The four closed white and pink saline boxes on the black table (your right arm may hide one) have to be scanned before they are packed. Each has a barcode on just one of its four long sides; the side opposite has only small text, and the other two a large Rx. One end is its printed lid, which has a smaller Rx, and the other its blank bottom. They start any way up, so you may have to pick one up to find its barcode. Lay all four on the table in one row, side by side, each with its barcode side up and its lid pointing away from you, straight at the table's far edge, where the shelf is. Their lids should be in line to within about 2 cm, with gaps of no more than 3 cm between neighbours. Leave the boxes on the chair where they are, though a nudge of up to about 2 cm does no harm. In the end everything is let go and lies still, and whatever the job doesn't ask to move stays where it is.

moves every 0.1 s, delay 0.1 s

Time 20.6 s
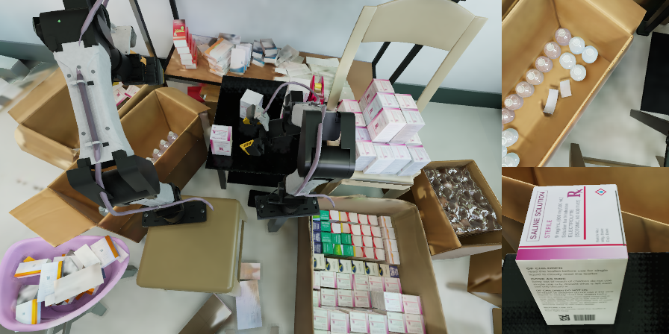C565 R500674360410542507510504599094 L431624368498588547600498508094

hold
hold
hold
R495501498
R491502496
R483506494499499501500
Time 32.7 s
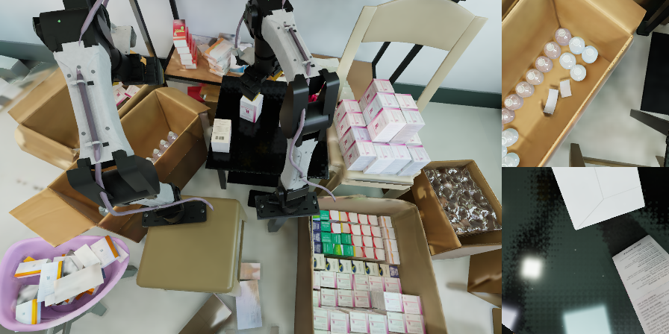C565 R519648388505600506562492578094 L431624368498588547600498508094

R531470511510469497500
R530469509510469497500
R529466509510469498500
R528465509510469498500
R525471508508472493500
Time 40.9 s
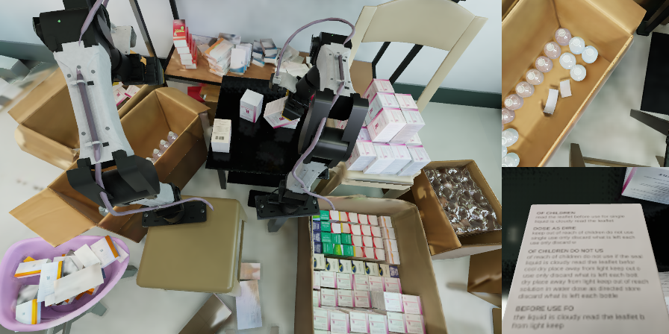C565 R533662373455589506524506597057 L431624368498588547600498508094

R470512481512504533490
R470510482512505533490
R471509482513505533490
R472508483514506532490
R479498492513504525490
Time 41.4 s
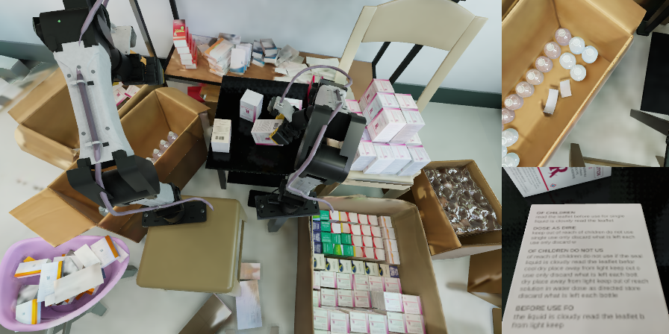C565 R524676361429569516530509595057 L431624368498588547600498508094

R482494495513504522490
R485495499515504520490
R487495498512503518490
R490495499511503515490
R493495503511503513490
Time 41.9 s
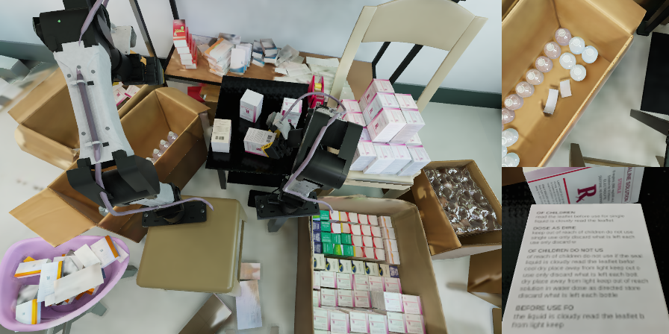C565 R519681357419553524533508594057 L431624368498588547600498508094

R494497503510503512490
R495495504508502511490
R496494505507502509490
R497495506507501508490
R498496506507501507490
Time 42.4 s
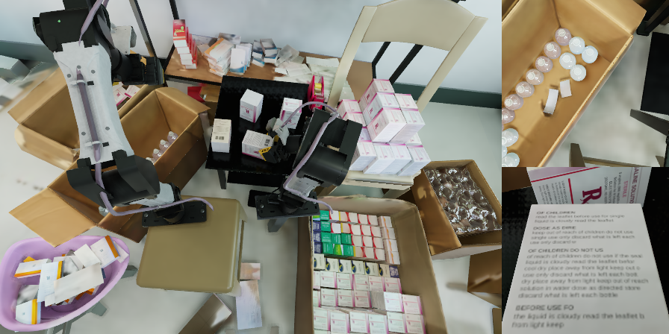C565 R517684356417549526533508594057 L431624368498588547600498508094

R498495506507501507490
R499494507507502506490
R499494507507502506490
R499493506506502506490
R499493505505502506490
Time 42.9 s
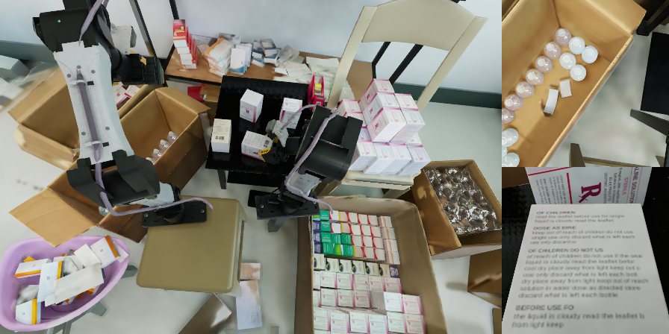C565 R517685356416547527533506594057 L431624368498588547600498508094

R500492505505502505490
R500492505504501505490
R500492505504501505490
R500492507505501504490
R501492507505501504490
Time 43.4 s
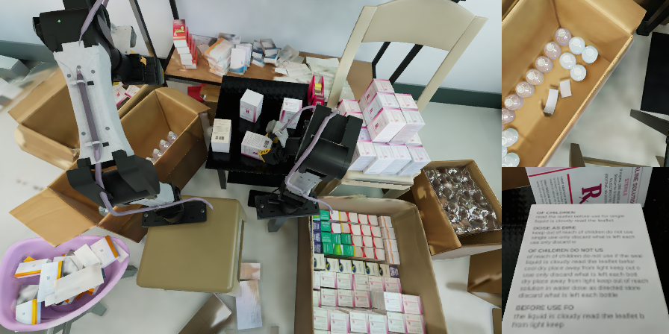C565 R517685356416546527533507594057 L431624368498588547600498508094

R501492507505502504490
R501492507505502504490
R501492507505502504490
R501491506505501504490
R501491506505501504490
R501492507506502504490
R501491507505502504490
R501491507505502504490
R501491507505502504490
R501491507505502504490
R501491507505502504490
R501491507505502504490
R501491507505502504490
R501491507505502504490
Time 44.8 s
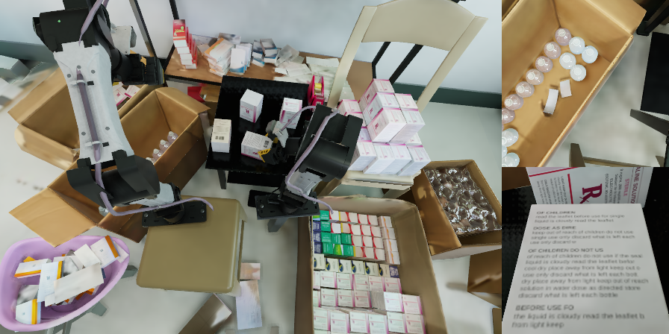C565 R517685356416546527534506594057 L431624368498588547600498508094

R500492506505501503490
R500493505504501503490
R500494504503500502490
R500495503503500502490
R500496504503500501490
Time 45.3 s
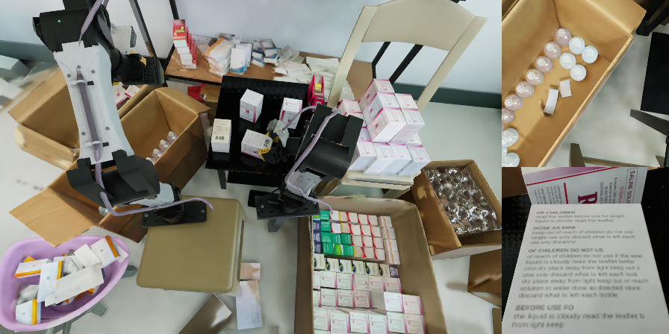C565 R517684356415544529534506594057 L431624368498588547600498508094

R500496504504500501490
R501499504504500501490
R502503504505500502490
R502504503504500502490
R501504501504500502490
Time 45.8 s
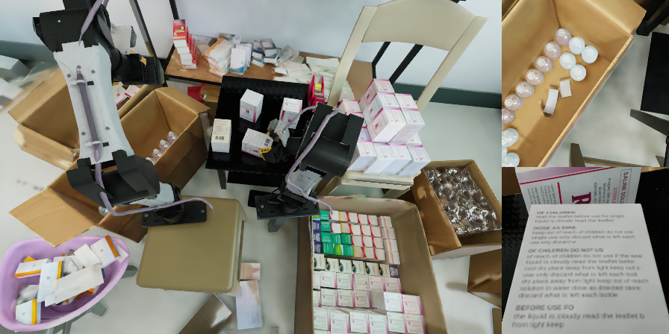C565 R518685357415543530535504594057 L431624368498588547600498508094

R499501500503499502539
R499500499502499502539
R499500500502499501530
hold
hold
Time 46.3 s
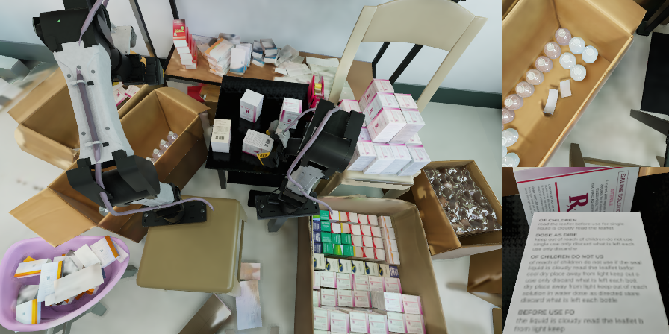C565 R518685358414541531535502594094 L431624368498588547600498508094

hold
R500502499
R507498496
R514495494
R520493496501499494500
R524493500504497486500
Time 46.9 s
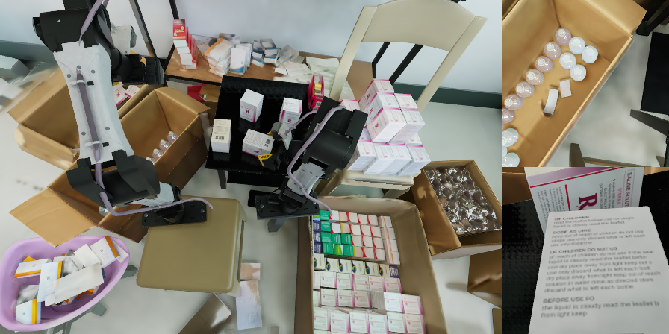C565 R521683355414540531537508593094 L431624368498588547600498508094

R528490497501495479500
R532486494499494474500
R527476495498490473500
R519468496497486474500
R508463500496486474500
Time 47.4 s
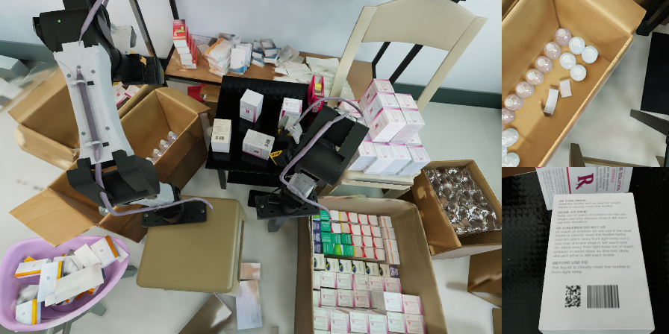C565 R529674353423559524532503595094 L431624368498588547600498508094

R500462502495487473500
R499471502492497474500
R501482502490506474500
R503492500488513475500
R505496502488516474500
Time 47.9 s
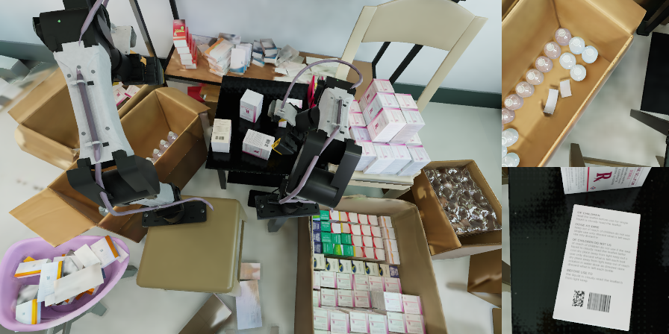C565 R525662354441580512521501598094 L431624368498588547600498508094

R504501504490515476500
R503504506491514477500
R503509505494512482500
R503510507497510487500
R503512506498508491500
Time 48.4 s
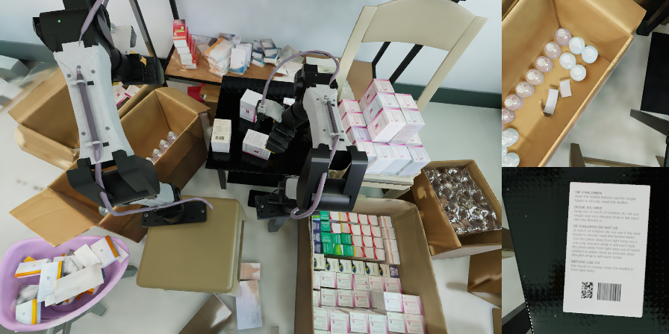C565 R523664355461592509530504595094 L431624368498588547600499508094

R502512501497505493500
R502513498497504495500
R502512499498503496500
R501512499498502496500
R501509499498502496500
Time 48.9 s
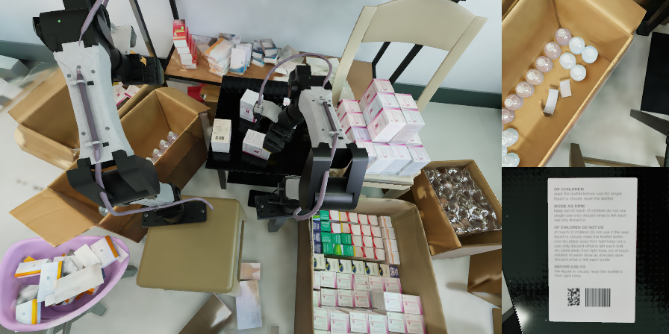C565 R523668356464593509533504594094 L431624368498588547600499508094

R501509499498502497500
R501509499499502497500
R501508498499501497500
R501507498499501497500
R502505499499501497500
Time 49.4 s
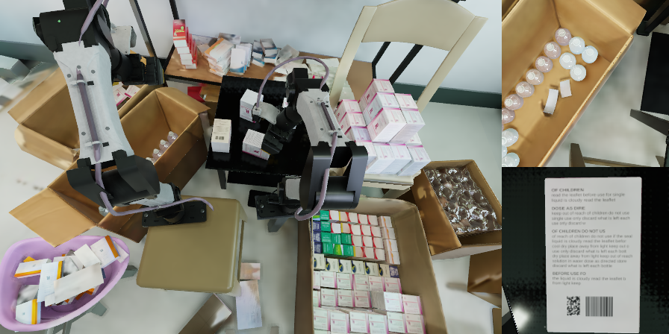C565 R522670356464593509534504594094 L431624368498588547600499508094

R502504499499501497500
R502503499499501497500
R502503499499501497500
R502503499499501497500
R502503499499501497500
R502503499499501497500
R503503499499501497500
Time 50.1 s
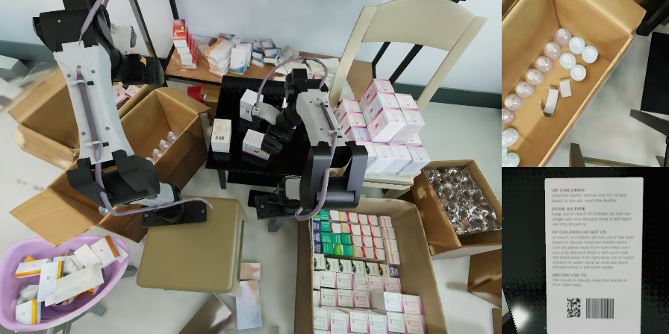C565 R522671356465593509534504594094 L431624368498588547600499508094

R502502499
R501502500
hold
hold
hold
